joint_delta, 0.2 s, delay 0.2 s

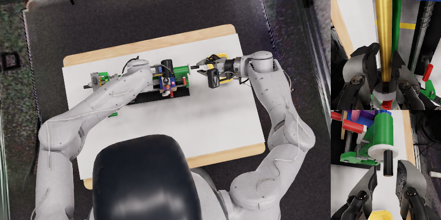R joints -46 -43 40 -51 -116 -36 -59, 474 -254 138, 28 85 -44, 87 -4 50, 25. L joints 15 -90 3 -57 45 -25 -61, 485 -29 122, 26 -3 -97, -97 4 -26, 14. Camera 155 -49 1361, 14 -3 -99, -20 -98 0

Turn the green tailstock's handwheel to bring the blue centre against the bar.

R503491499504499500504499 L500500500500500500500486
